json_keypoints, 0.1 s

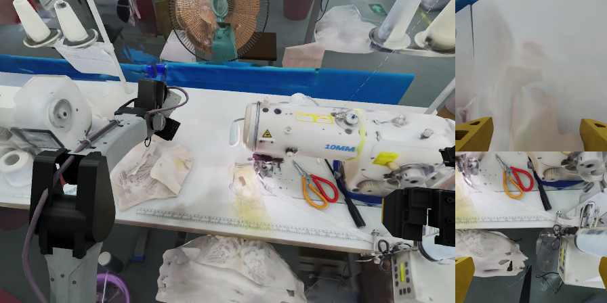R 274 -276 322, 50 -1 -87, -1 -100 1, 94. L 618 272 74, 66 20 -73, -18 -90 -40, 65. Camera 94 -8 670, 59 7 -80, 13 -99 0
{"right": {"points": [214.2, -274.6, 426.0, 274.1, -218.8, 321.4, 273.2, -332.8, 322.1]}, "left": {"points": [539.7, 247.9, 161.5, 610.8, 233.6, 56.9, 625.8, 310.0, 91.2]}}

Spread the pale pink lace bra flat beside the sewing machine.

{"right": {"points": [214.2, -274.6, 426.1, 274.1, -218.8, 321.5, 273.2, -332.8, 322.2]}, "left": {"points": [541.1, 249.9, 135.6, 606.2, 238.2, 26.6, 623.3, 314.3, 62.5]}}
